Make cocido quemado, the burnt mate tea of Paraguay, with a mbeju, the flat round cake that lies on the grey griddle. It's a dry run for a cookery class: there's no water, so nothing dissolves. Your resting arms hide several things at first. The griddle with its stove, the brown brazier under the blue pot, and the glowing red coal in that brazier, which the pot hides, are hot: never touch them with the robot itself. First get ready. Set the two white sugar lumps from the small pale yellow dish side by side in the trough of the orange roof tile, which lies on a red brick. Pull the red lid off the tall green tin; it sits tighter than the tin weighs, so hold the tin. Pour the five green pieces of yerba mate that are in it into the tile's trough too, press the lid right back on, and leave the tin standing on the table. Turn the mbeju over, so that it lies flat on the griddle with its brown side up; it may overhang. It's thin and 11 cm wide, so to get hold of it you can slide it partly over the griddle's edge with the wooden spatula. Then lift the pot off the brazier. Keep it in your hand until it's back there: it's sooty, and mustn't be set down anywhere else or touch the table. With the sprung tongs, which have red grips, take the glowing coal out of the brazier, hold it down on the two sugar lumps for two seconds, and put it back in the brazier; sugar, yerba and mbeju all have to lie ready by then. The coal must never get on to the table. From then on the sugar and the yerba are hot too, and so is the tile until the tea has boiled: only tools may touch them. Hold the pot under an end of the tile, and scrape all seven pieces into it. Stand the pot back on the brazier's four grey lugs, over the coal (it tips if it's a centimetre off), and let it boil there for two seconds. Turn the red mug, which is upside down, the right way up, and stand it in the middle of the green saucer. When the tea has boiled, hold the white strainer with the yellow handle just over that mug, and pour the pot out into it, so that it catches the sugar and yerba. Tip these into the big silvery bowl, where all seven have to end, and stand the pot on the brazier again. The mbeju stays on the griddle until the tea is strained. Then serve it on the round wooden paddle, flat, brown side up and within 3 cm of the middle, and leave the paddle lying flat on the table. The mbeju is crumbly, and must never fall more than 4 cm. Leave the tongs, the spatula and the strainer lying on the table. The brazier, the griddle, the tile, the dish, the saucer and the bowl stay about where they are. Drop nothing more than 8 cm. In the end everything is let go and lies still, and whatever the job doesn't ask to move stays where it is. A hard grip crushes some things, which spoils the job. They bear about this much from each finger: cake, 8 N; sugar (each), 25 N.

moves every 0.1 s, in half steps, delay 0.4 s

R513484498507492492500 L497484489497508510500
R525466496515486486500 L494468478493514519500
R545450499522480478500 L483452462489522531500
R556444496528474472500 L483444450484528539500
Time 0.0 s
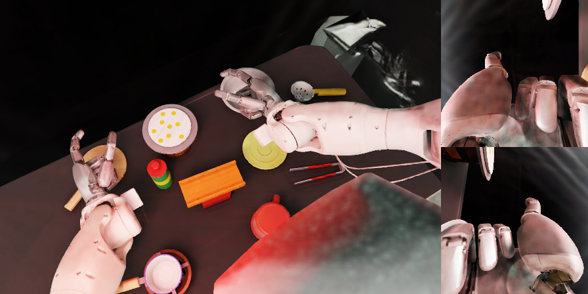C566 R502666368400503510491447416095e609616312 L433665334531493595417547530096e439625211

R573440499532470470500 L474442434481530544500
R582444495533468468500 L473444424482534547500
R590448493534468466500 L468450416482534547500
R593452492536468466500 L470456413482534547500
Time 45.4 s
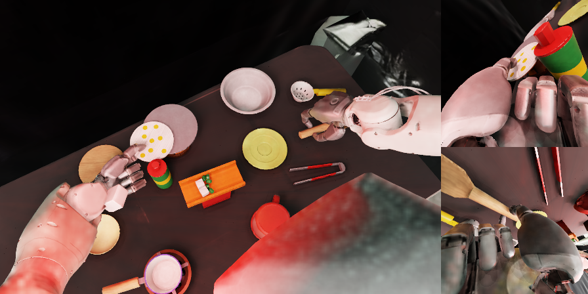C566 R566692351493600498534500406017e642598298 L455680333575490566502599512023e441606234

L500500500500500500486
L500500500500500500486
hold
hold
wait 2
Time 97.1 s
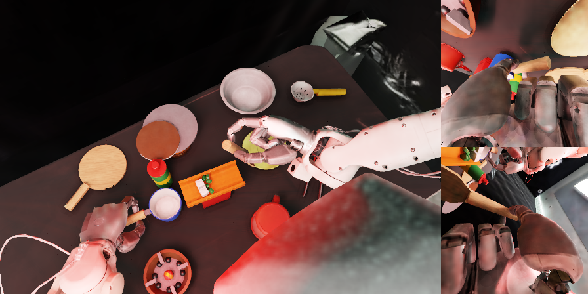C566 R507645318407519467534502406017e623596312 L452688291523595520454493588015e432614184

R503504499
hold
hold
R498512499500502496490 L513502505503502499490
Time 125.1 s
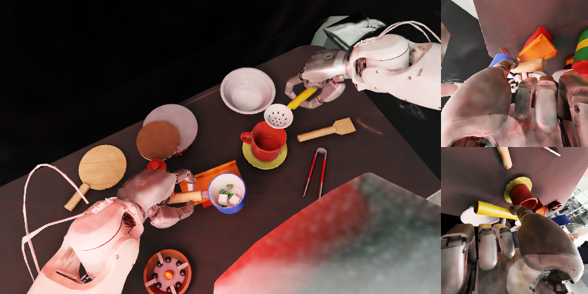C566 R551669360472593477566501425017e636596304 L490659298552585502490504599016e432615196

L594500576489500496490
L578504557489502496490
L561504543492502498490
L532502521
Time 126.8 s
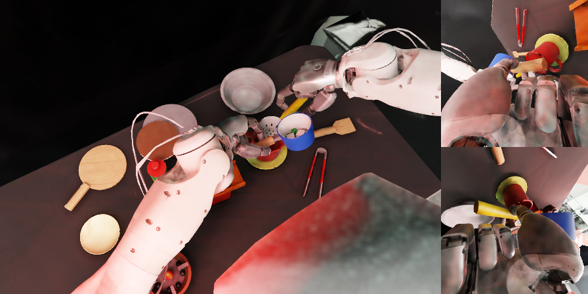C566 R547671355474593476570501428017e634597305 L529661326572569492472539588016e455628234

L512510491472468472490e492484502
L513504494476474470490
L512500495481478470490
L510498499482478471490e498506492
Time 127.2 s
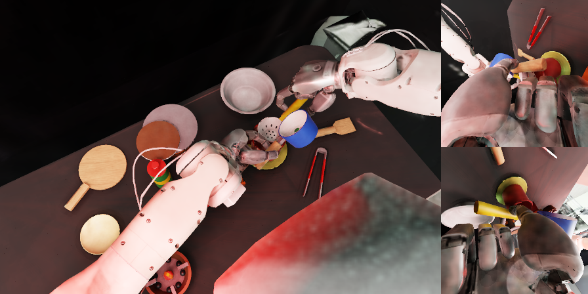C566 R547672355474593476570501428017e634597305 L533663323588548498466565568016e450622235

L512496500483478469490e496498495
L509496501483478469490
L511498497482478471490
L510496499484480472490e500508493
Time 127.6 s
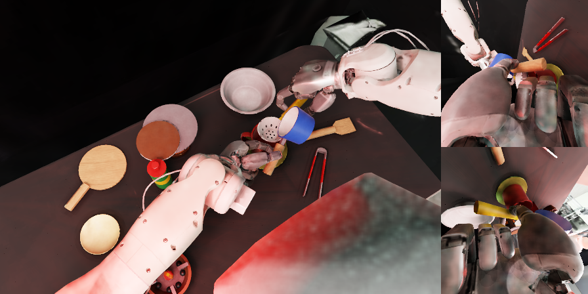C566 R547672355474593476570501428016e634597305 L536664322596528509472583548016e450623233

L510496499486482473490e498500496
L503496502491484476490
L504498500494488478490
L502498501493490480490
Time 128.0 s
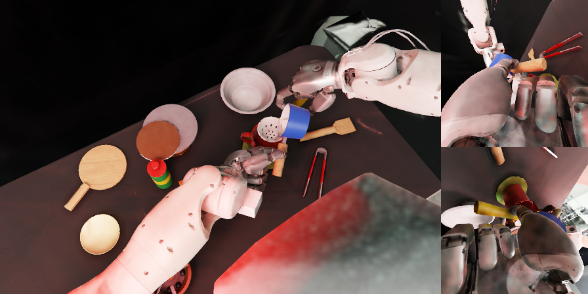C566 R547672355474593476570501428016e634597305 L539663321597508523485593533016e450626231

L502496501493490480490e500502496
L502496501496490479490e499502497
L502494501498492480490
L502496501495492481490
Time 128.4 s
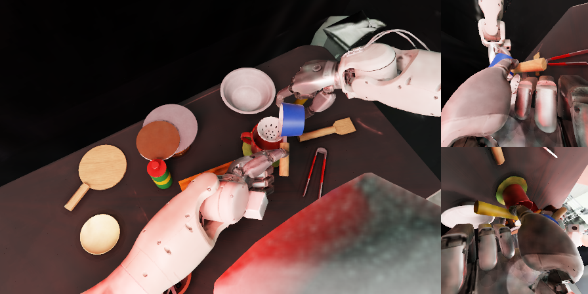C566 R547672355474593476570501428016e634597305 L540662322594492533499597526016e451628229

L502496501495490481490
L502496501496490479490
L504496500494490478490
L504496500493490480490
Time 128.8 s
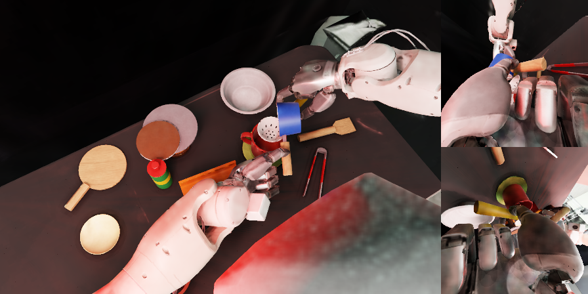C566 R547672355474593476570501428016e634597305 L540661322590480540512597523016e451630227

L503496499496490479490
L502496501496490479490
L502496501495490481490
L502496501497496489490
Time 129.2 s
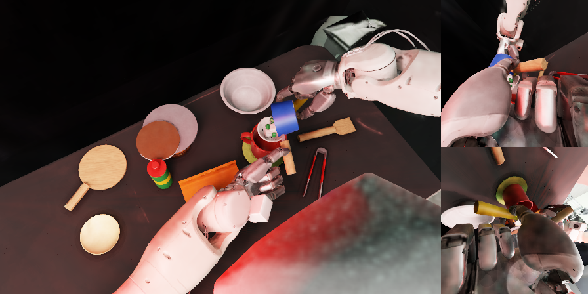C566 R547672355474593476570501428016e634597305 L541660322582469547525595520016e454635224

hold
hold
hold
hold
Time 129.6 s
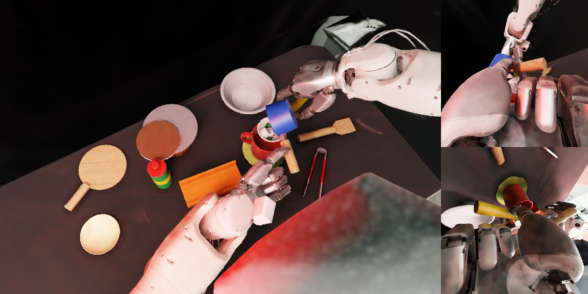C566 R547672355474593476570501428016e634597305 L541660322574459554536591519016e456638222

hold
L498500499506506510490
L496500500510512522490
R501488503500502500490 L490498501515518537490
R501474505501506498490 L486498501519524546490
R505474526504522489490 L483496502522526553490
R509480545507534483490 L486496501523528555490
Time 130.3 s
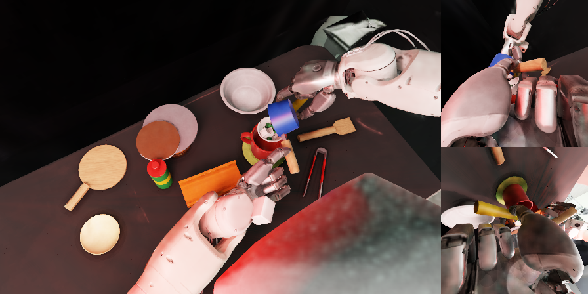C566 R547672355474593476570501428016e634597305 L541659322577462550533592520016e455636223

R510494569511544481490 L486496501522528557490
R514506587512552479490 L486496501523530555490e482412547
R513522591508552482490 L485494503523530555490e488406548
R513534591508552486490 L485494503525528556490
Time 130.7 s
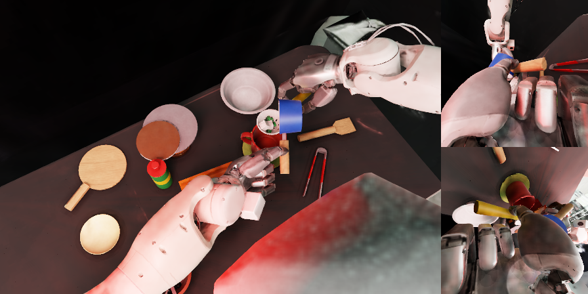C566 R548668359477595481561499421016e635596305 L539659322594486530504595531016e449626229

R505536575510540483490 L464486483532526549490
R497530561510528478490 L440478467537526540490e461418479
R481510540513500466490 L413480451540522531490e445424444
R469494521513476454490 L398480437540520526490
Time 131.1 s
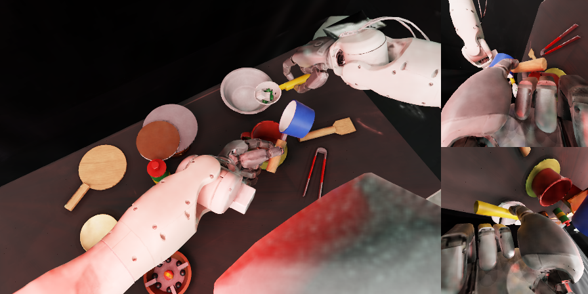C566 R551670377486599496526500403016e629597308 L535659322597524510474583549016e445608237

R464482518514470453490 L391488429535516523490
R466484519514470453490 L394494428531514523490
R464484521514470453490 L395502426528514523490
R464484518514470453490 L395506426526514522490
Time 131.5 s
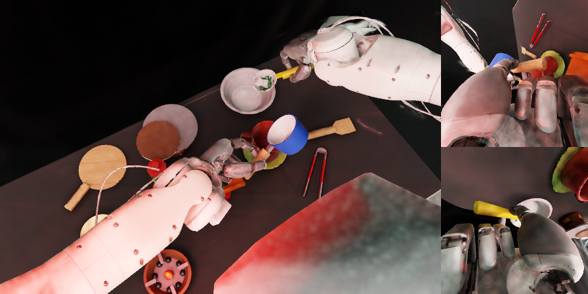C566 R550675389507600506516505401016e617600314 L522655313587549503466557575016e437594231

R465486507517474459490 L398512426524514523490
R469490498520476466490 L399516424521514524490
R471494490523478469490 L400520422520514526490
R472494484525480473490 L402524422519514527490
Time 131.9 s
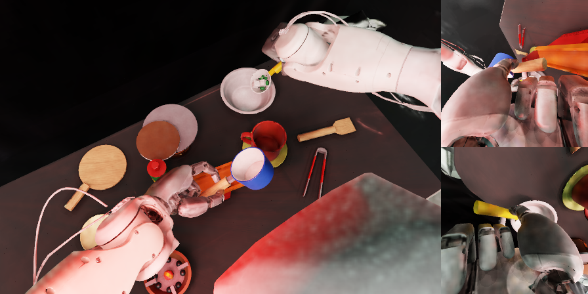C566 R544672393539590521539504408016e603597319 L500654298578563506468531590016e428588208

R472496481525482473490 L407530422516516528490
R472496484525482473490 L407536422516516528490
R471498483524480475490 L415542427515518530490
R473498482524480475490 L424546432511520532490
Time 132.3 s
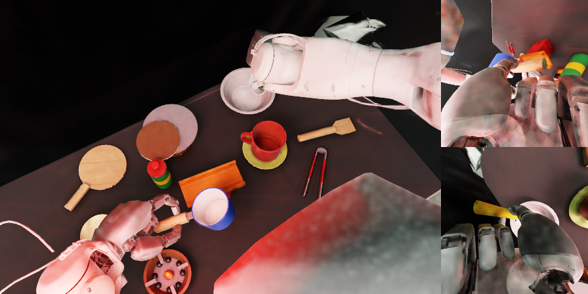C566 R537670392555573542555506417016e593595320 L478658281565576508476511596016e427587185

R472496481525480473490 L444540446508518526490
R472496481527480474490 L461532461507514520490
R472498481527480474490 L480518479505508512490
R473498482525480473490 L494504494
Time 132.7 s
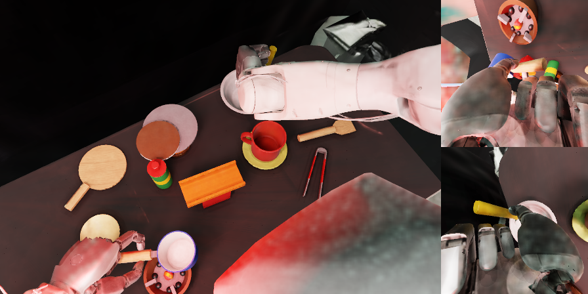C566 R532669388560552561568509427016e587596320 L460667265548588509489496599016e431589168

R471496483524480475490
R471496483524480475490
R473498482523482476490e455496490
R477498484521482480490e461498491
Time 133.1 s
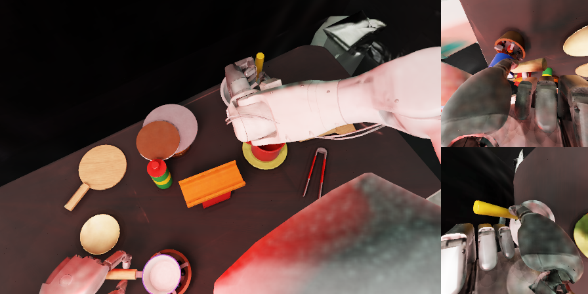C566 R526669384557526578579507439016e580598319 L453672258537592509498491600016e433590163

R483494493512490488490
hold
hold
hold
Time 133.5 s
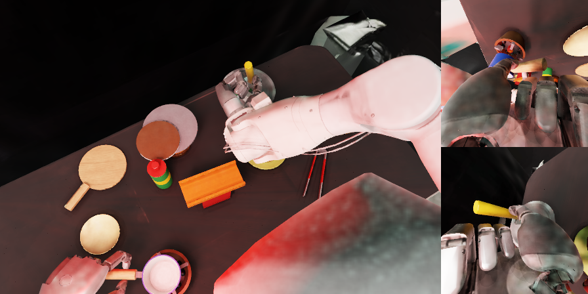C566 R521669381548503588588501452016e573599317 L453672258537592509498491600016e433590163

hold
R502474501 L502506501499498497490
R500448500 L501514503500496496490
R517444503487504513490 L499520502
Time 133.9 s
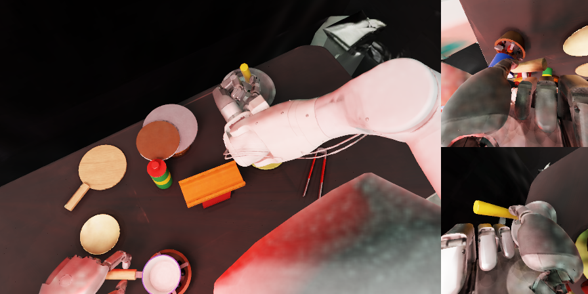C566 R520668380546498589589500454016e571598317 L453672258537592509498491600016e433590163

R533452503474508524490 L500522500
R553468508463514536490e581440513 L501522498
R564484510456518544490e598452507 L500522500
R573496510456522546490 L500514500500500500533
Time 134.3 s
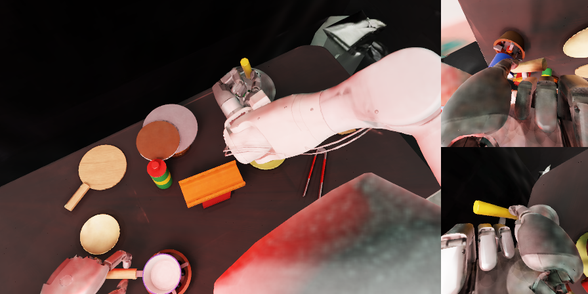C566 R520662380546501589589500454016e575593318 L453674258539592510497491600016e432590165

R578506509456524546490 L502504501500500500533
R581516508456524546490 L500500500500500500524
R583522509458524547490
R584532510460526548490e600524468
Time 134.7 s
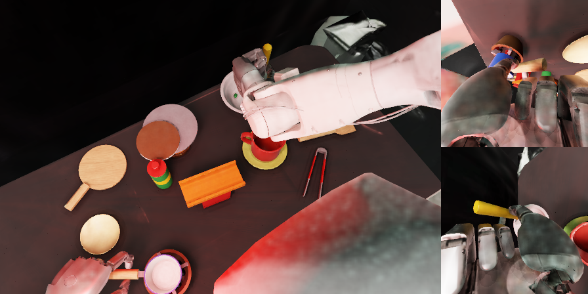C566 R531657381549539578582509443016e592583320 L452678258539592510497491599017e431590168

R587540510462528549490e590530465
R588550508462530549490
R585552509463530550490
R581558508467528552490
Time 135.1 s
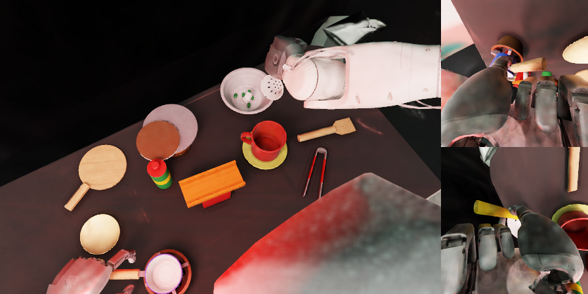C566 R548661382540577551566514426017e614583316 L453679258539592510497491599043e431590168

R578562506470530552490
R569566506471530553490
R561566506475528555490
R549560503479524551490
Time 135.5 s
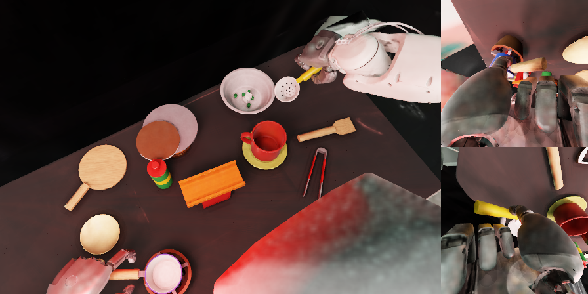C566 R565671384513597520543512411017e629589309 L453679258539592510497490599043e431590168

R538556502483520545490
R521548501489512531490
R511542497493506517490
R501538498496502507490
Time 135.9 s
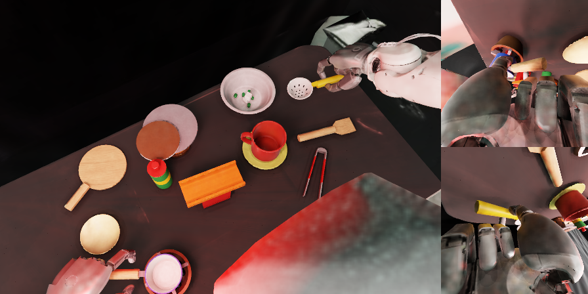C566 R579684386475597500519505402017e633595306 L453679258539592510497491599043e431590168

R500538500
R497522498500500500533
R497506498500500500533
R500500500500500500525
